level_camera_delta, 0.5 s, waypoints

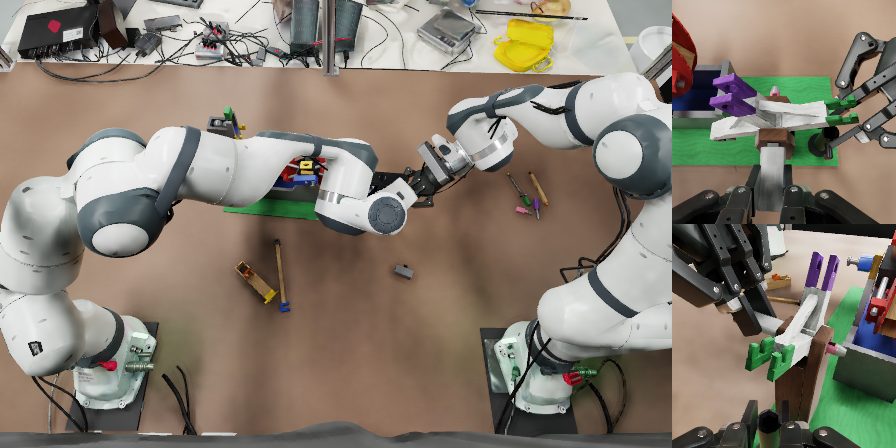R 192 1001 567, -75 57 -33, -41 0 91, 20. L 121 961 517, 5 87 49, 100 -1 -9, 22. Camera 1092, 2 90 45, 100 -2 0

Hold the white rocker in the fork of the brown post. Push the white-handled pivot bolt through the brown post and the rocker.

R502499497499500500480 L499499511501500500478
